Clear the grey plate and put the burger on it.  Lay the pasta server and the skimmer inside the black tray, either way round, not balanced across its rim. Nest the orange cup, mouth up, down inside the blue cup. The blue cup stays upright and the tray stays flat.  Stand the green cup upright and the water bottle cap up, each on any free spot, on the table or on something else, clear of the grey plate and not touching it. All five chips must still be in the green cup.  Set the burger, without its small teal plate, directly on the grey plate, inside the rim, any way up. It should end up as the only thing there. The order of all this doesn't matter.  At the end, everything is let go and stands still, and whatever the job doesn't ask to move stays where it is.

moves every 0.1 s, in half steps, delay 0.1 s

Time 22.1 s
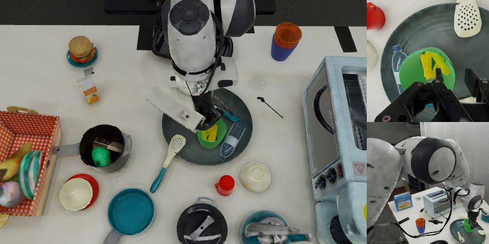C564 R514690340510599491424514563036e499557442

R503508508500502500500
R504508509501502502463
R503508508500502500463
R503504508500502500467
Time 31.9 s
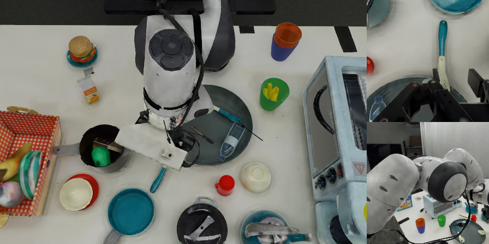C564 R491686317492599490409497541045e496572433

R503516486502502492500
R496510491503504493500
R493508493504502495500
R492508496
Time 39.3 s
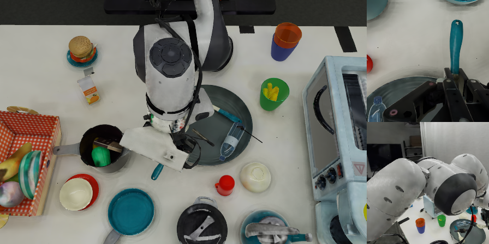C564 R494691319496599490411501545013e490573434

R522484609499548498490
R520472656501560502490
R516460688502568503490
R509452707503574505490
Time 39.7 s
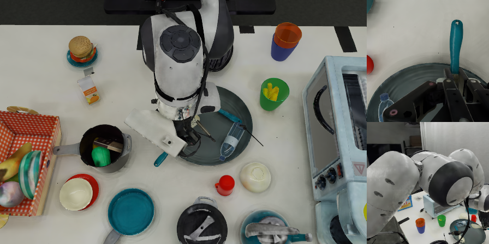C564 R499692332495599490425503567013e492565439

R508448716503576505490
R512448718502578503490
R513448717501580504490
R515448713501580504490
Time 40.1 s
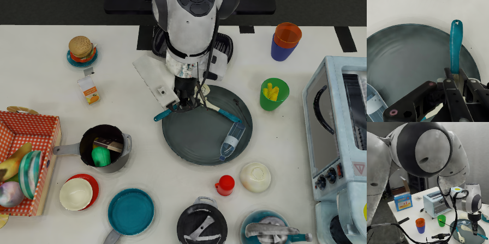C564 R501687359490599495455500590013e497548452

R515448708499580503490
R519448703498578504490
R518448699497578502490
R518470692495574503490
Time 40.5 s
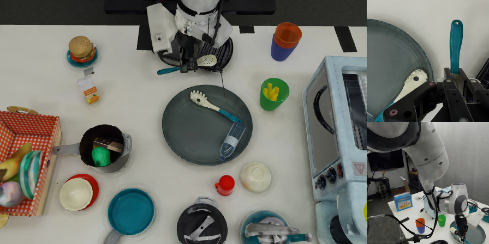C564 R504683387487599501493498600013e504537467

R517492683496570505490
R509540644496552505490
R503578607495536503490
R501596550496520501490
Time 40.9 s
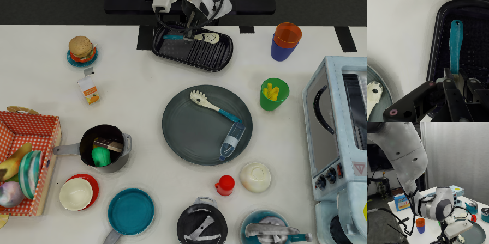C564 R506686410485599504521500598013e507532476

R501602509496510498490
R502596489498506497490
R502588482
R501570480
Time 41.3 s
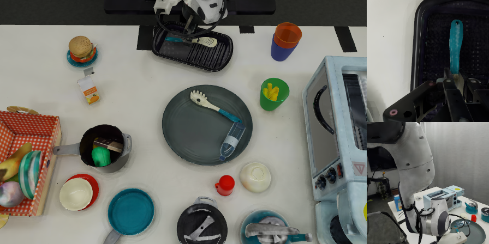C564 R506699414486599502525501597013e504536468

R501552480
R499530481
R498516482
R490508492501500502490
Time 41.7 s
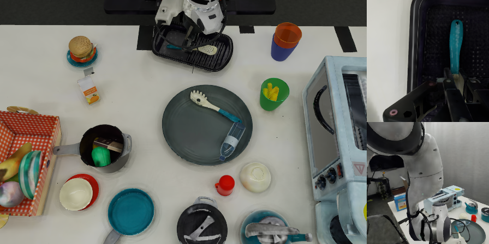C564 R507705413486599503526500597013e503540460

R487506502504502502490
R485506503504502502514
R485506503504502502513
R486504500504502502513
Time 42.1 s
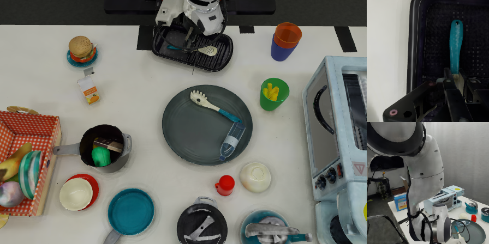C564 R507706413486599504526500597021e503541460

R486502500502502503505
R486502500
R487502499
R493502497
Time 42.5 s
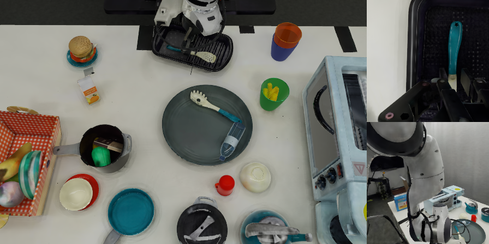C564 R506706414486599504527500596026e503541459

R498502497
R502500496
hold
hold
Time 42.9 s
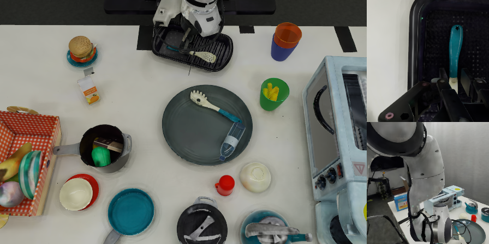C564 R505706413485599505528499596026e503541459

hold
hold
hold
hold
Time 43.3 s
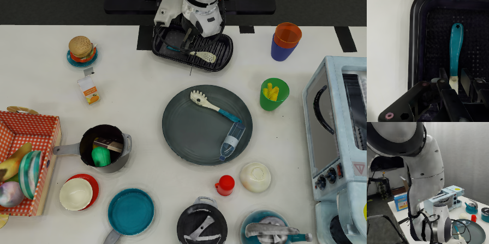C564 R506706413485599505527499596026e504541459

R497488509504500499500
R494474519507500500500
R500432507507506500500
R505390494504512499500
R516362450503534501500
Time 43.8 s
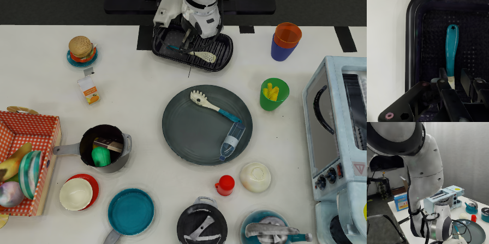C564 R507702414487599511531494595026e504539463

R521352415501552502500
R527384394507564503506
R531424386510570500506
R532464384514576500506
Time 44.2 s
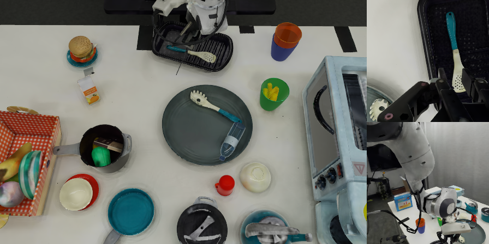C564 R511683400490598516555492583032e507535470

R536494380516578499500
R543512376520580498505
R545518372520580498500
R545516367520580498506
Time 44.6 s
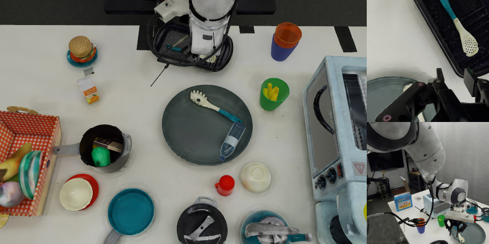C564 R517680385500597526582485556038e505541460

R541514365520580501500
R538510365520580501505
R538508365520582501500
R537508363520582501505
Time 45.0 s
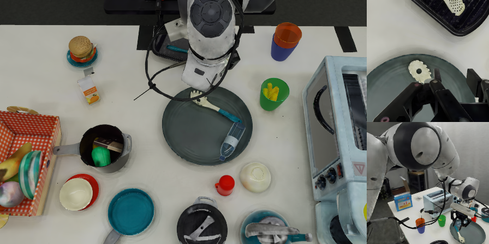C564 R524680367513594532596480520043e504553446

R536508361521580502500
R534512362521580502500
R534516362521580502500
R529522373518572502500
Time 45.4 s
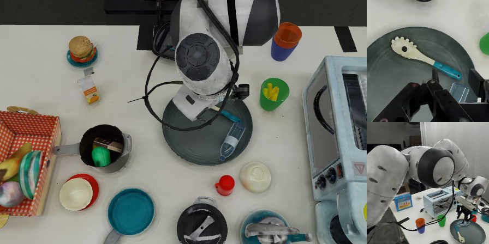C564 R531680350527590533596479481046e504566436

R523528385518566502500
R513532413514550503505
R503534437511536505505
R490528458505520507500
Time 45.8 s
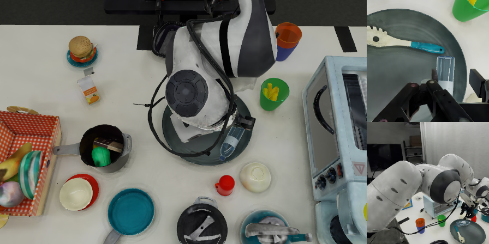C564 R535684337536588531588480457051e505580429

R481520469501512509500
R479510480500508507500
R479504488502508506500
R480500492502508506500
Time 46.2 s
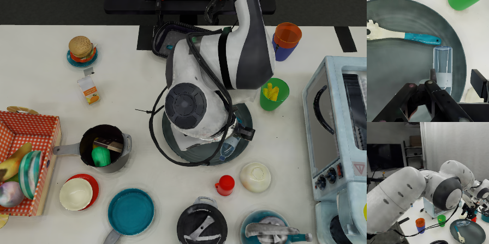C564 R535686334536588530587480455051e505585427

R481500494502506506500
R481502494502506506500
R482502495502506506500
R483502497503506505500
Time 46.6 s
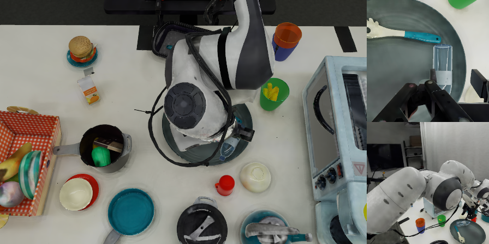C564 R534686334535589529587480454051e505585427

R489502498503504505500
R492502498
R494502499
hold
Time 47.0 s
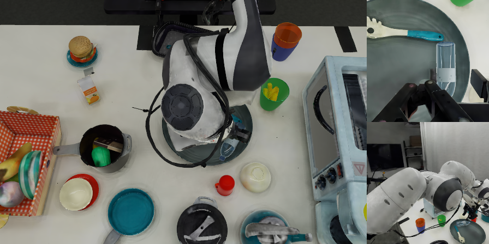C564 R533686333534589530586483452051e505586426

hold
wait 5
R500512493497498499500
R500522486494498502500
R501552484494496502505
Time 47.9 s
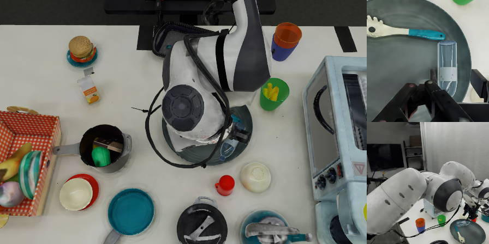C564 R532687333533589530587484453051e505588426

R505580482491496501505
R510596493493496500500
R512600504497496499500
R511578505497494499500
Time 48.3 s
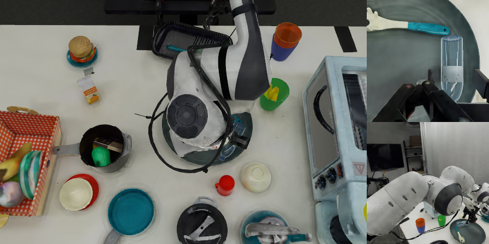C564 R534698334532590530587485453056e506592425

R504552499496496498500
R502526492493496497500
R496510488492496498500
R496502488492496498500
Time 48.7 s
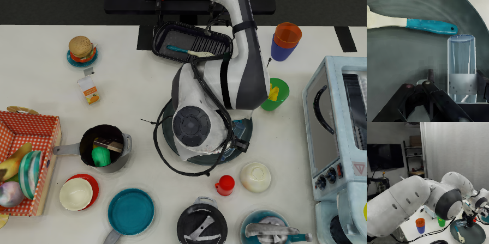C564 R535705335532589531587485453056e507596424

R496500488493496497500
R502496492496498498500
R505490494498500497500
R505492497499500496460
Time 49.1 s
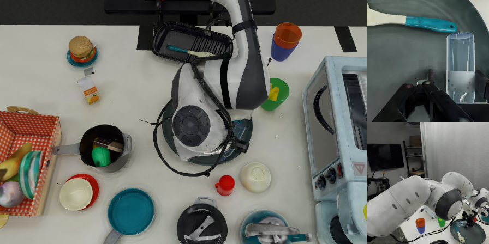C564 R535704334532590531587485453056e507596424

R506494498499500496460
R506496501499500496460
R506496501499500496460
R506498501499500496465
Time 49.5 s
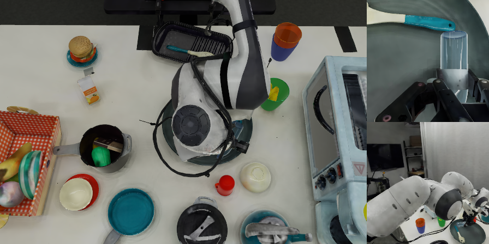C564 R535704334532590530587484453033e507596424

R506498501499500496467
R504498502499500496467
R504498502499500496467
hold
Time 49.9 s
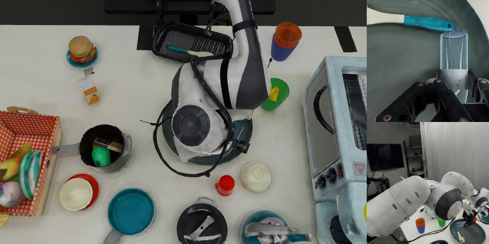C564 R535704334533589530587484454033e507596424

hold
hold
hold
R501482512504502499490
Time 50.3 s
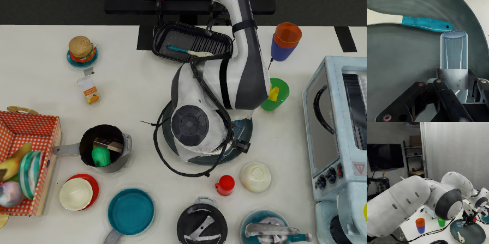C564 R536704334534589530587483454033e506596424

R504464519507502500490
R506426523506504498490
R508388526506504498490
R505386525507504500490
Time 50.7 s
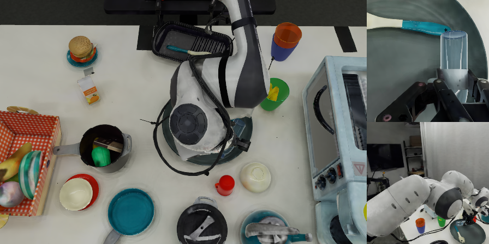C564 R536699335536588530586481453033e506592425

R503398525507504500490
R494434516503502505490
R487468506499500506490
R490488507500500507490
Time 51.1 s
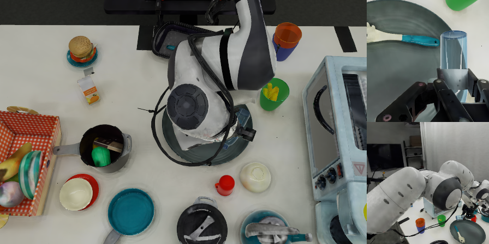C564 R536686335536588530586480454033e506585427

R490498507502500506490
R492500506502500506490
R491498504500500507490
R492498503500500507490
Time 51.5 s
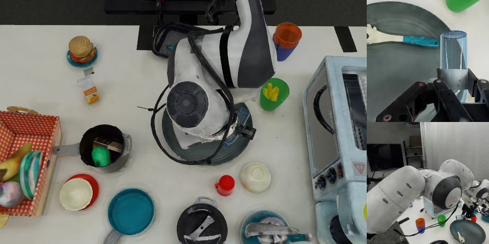C564 R536686335536588530586481454033e505584427

R492498503499500506490
R492496503
R494496502
R496496501
hold
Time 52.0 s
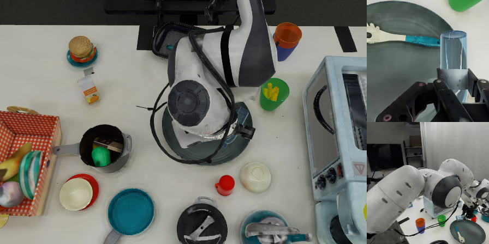C564 R535686336534589530587482454033e505583427

hold
hold
hold
hold
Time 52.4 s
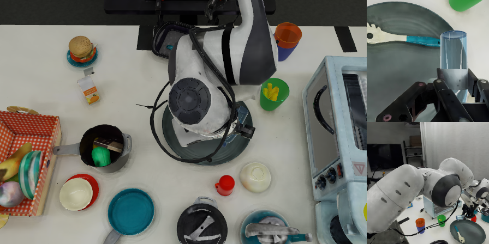C564 R535686336534589530587483454033e505582428

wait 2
R486502507500508510490
R471506515500514517490
R447500544501526533490
R431492572503536544490
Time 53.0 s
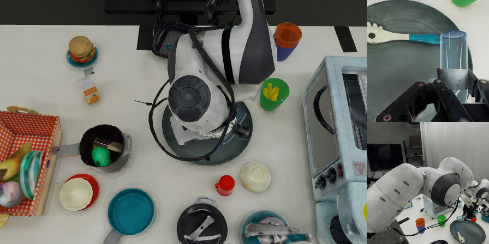C564 R531688336530591528585488448033e506578430

R422482598502544552490
R419472614503548557490
R415468624504550558490
R416470628504552558490
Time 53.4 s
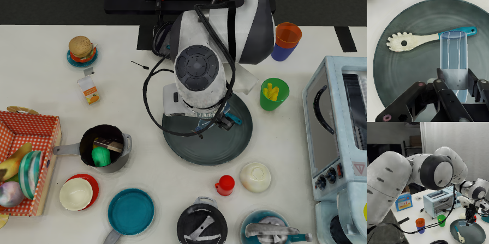C564 R518687348510596525570511429033e509565437

R416472626503552557490
R419476622501552555490
R419478626505552557490
R417478630506554559490
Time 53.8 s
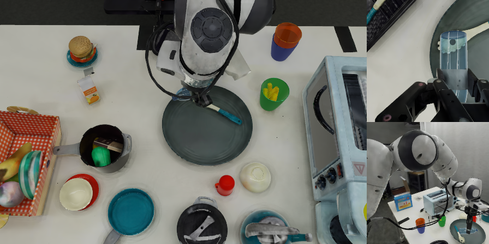C564 R504684366488595528542531415033e514553446

R418478624506554559490
R417476620506552559490
R419472612505552560490
R419470604505552560490
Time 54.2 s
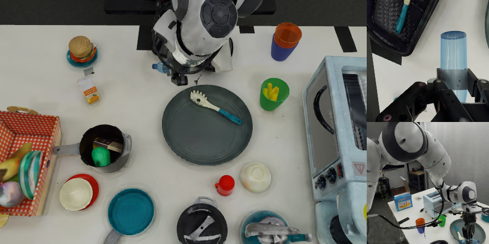C564 R490682384468587537506541409033e517547451

R419470602503552561490
R420470599503552561490
R418470596503550561490
R418468593503550561490
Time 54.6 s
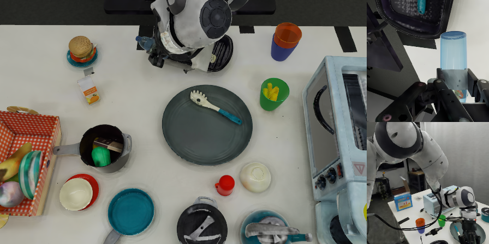C564 R477680401455575550468539413033e519546453

R419470590504550563490
R418472588504550563490
R417478584506550561490
R416484582507550563490
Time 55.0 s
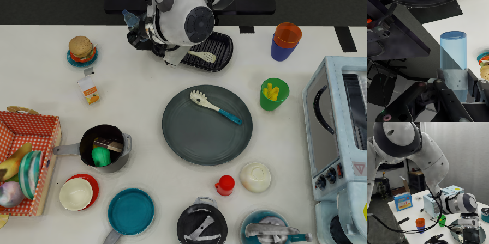C564 R465676417451560564436525427033e520547452

R428510569505550560490
R440536558501552555490
R459572528498538540490
R471600500495526528490
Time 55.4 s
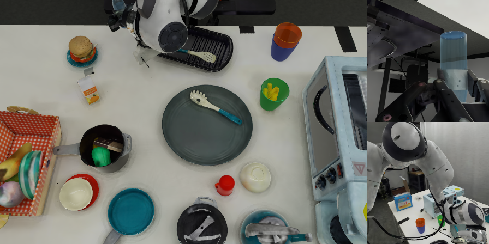C564 R455679431455547576416506447033e521553446

R480602478495514518490
R487594470498508511490e532602434
R495572467499504506490e533586448
R496554466
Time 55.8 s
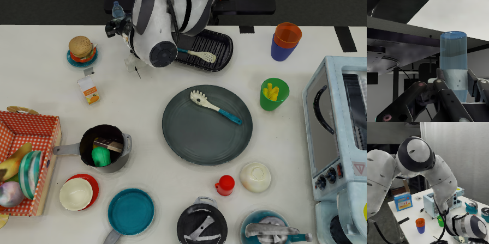C564 R453691433457545578412499452033e523563439

R498532465
R499518467
R502510467
R500508468
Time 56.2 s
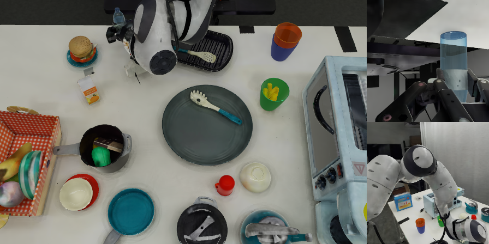C564 R452694432456545578412497452033e525567436

R497502478503498498490
R493496486508496497490
R495496489511496498540
R496496491509496496540e520524491
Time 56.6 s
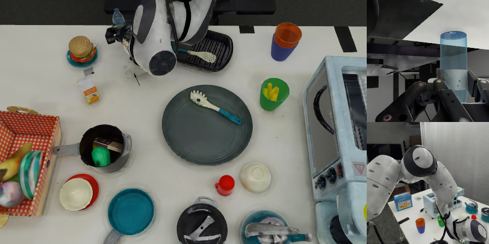C564 R451694432456544578412498452033e525568436

R498496489508498497540e522522492
R501496487506498498533
R503498486506498498524
R503500486505498497515
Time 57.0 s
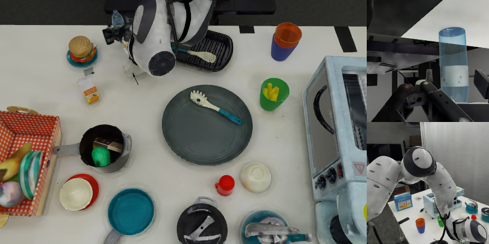C564 R451694432455543578413498451069e527569436

R502500489505500497506
R500500493
hold
hold
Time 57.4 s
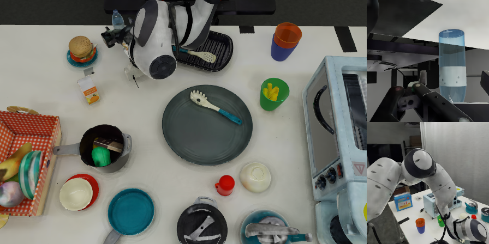C564 R451694430456542579413500451075e528570435

hold
hold
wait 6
R501476504503498501500
R500454507508496502500
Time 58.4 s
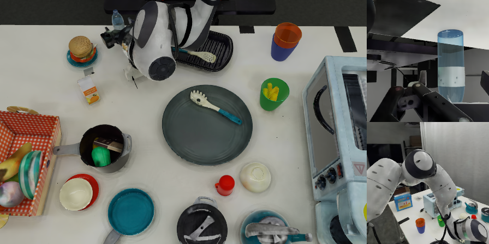C564 R451694430456542579413501451075e528570435

R505410494507496500500
R513374477504496499500
R520340452499496498500
R528320435493494497500e499396576
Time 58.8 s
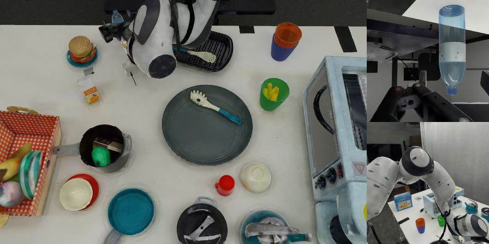C564 R452681428455537581413502451075e529565439

R548332421487492492500e495396584
R566352416483488485500
R604426397469482473492
R631490380458478463492
